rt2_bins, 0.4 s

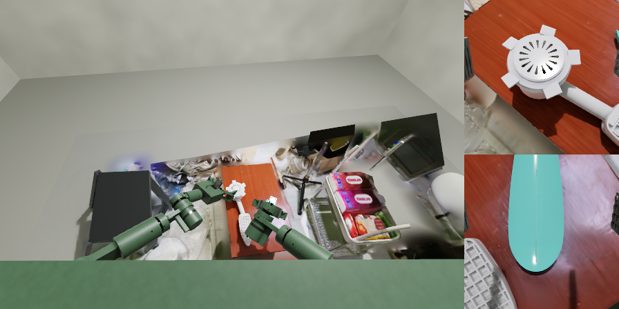R 500 -183 153, 37 -18 -91, -44 -90 0, 85. L 595 13 210, 54 -49 -68, -68 -74 0, 85. Base. Camera 114 2 1076, 62 -1 -79, 0 -100 0

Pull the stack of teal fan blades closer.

0 128 128 106 128 128 128 0 128 128 106 128 128 128 0 128 128 128
